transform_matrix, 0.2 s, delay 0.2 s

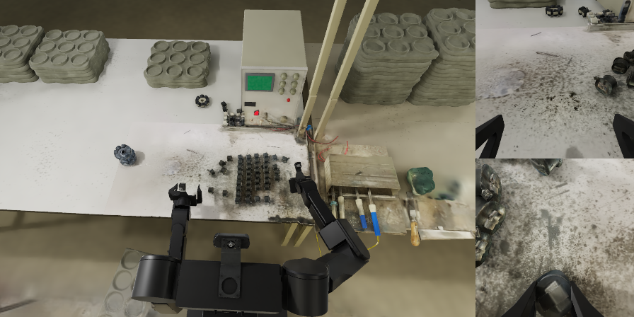R 523 -277 28, 56 14 -82, 23 -97 -1, 27. L 453 233 93, 95 1 -32, 0 -100 -2, 99. Camera -95 -35 1268, 51 3 -86, 3 -100 -1
right matrix: 0.794 0.233 0.562 0.523 0.187 -0.972 0.139 -0.277 0.578 -0.005 -0.816 0.028; gripper: 0.027
left matrix: 0.325 -0.002 0.946 0.453 -0.022 -1.000 0.005 0.233 0.946 -0.022 -0.325 0.093; gripper: 0.099

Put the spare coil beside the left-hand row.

right matrix: 0.801 0.224 0.554 0.524 0.186 -0.975 0.126 -0.281 0.568 0.002 -0.823 0.025; gripper: 0.012
